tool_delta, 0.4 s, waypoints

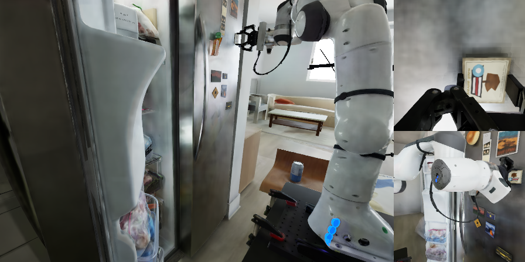R 235 -192 1233, -85 -1 53, 1 -100 0, 55. Camera 1241, 1 30 95, 100 -3 0

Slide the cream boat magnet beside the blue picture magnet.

R506346469501500500484
